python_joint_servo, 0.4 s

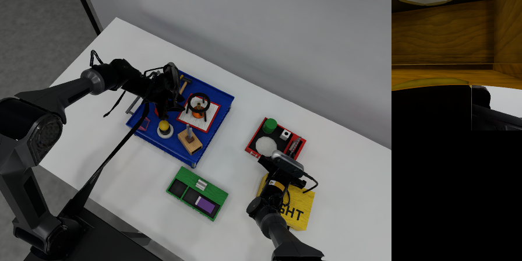R joints 26 140 -67 42 -52 -15, 518 -127 93, 95 -5 -32, 6 100 1, 4. L joints 7 120 -80 -51 47 96, 468 236 159, 38 -55 -75, 81 58 -1, 26. Camera 167 1 835, 34 20 -92, 52 -86 0
right.servo_j([0.448, 2.437, -1.169, 0.730, -0.908, -0.268])
right.gripper.move(0.004)
left.servo_j([0.117, 2.089, -1.401, -0.894, 0.828, 1.675])
left.gripper.move(0.026)

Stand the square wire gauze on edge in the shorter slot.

right.servo_j([0.422, 2.395, -1.190, 0.764, -0.800, -0.333])
right.gripper.move(0.000)
